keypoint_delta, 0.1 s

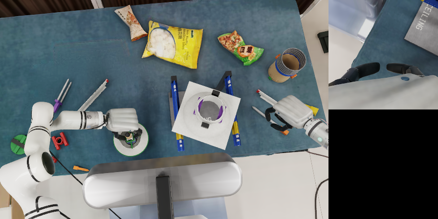R 364 949 173, -36 91 -23, -54 0 84, 11, tips 3 103 112, -13 116 144, -18 69 92, -34 75 80, -50 77 69. L -125 1013 131, 10 86 -49, 98 0 20, 29, tips -1 97 119, 17 124 146, 20 69 88, 37 74 78, 53 78 69. Camera 1119, 0 97 23, 100 0 0

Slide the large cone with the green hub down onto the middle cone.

R500500500503500495497500505t500500499i500499500 L500502499472500494529500506t500500500i500500500
